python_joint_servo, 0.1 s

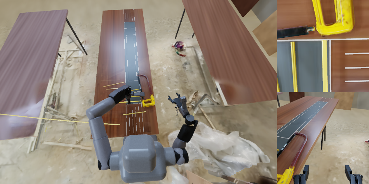R joints -4 11 33 -126 -2 47 49, 468 -320 194, 93 25 -28, 27 -96 2, 70. L joints -107 13 132 -72 -56 38 -53, 495 89 43, 1 0 -100, -100 -1 -1, 7. Camera 66 10 1190, 42 -2 -91, -6 -100 -1
right.servo_j([-0.072, 0.194, 0.578, -2.195, -0.035, 0.821, 0.862])
right.gripper.move(0.070)
left.servo_j([-1.866, 0.232, 2.296, -1.254, -0.980, 0.663, -0.932])
left.gripper.move(0.007)

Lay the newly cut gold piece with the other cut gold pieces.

left.servo_j([-1.797, 0.226, 2.251, -1.184, -0.905, 0.663, -0.966])
left.gripper.move(0.000)
